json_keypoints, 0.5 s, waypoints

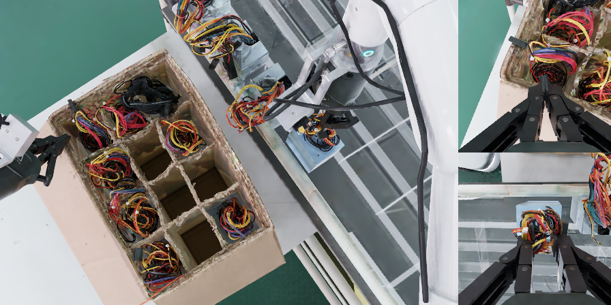R 397 -301 369, -11 13 -99, 98 16 -9, 19. L 571 113 293, 30 -60 -74, -89 -45 0, 0. Camera 233 -63 1305, 19 -9 -98, -42 -91 0
{"right": {"points": [410.5, -316.3, 487.6, 378.0, -304.0, 371.2, 415.8, -297.7, 367.6]}, "left": {"points": [534.5, 185.6, 381.7, 562.2, 108.6, 293.4, 580.0, 117.6, 293.3]}}

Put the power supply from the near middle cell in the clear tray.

{"right": {"points": [412.5, -317.7, 472.4, 389.1, -303.0, 355.2, 408.8, -299.7, 353.4]}, "left": {"points": [534.1, 186.9, 379.7, 561.2, 110.5, 290.7, 579.1, 119.6, 290.6]}}
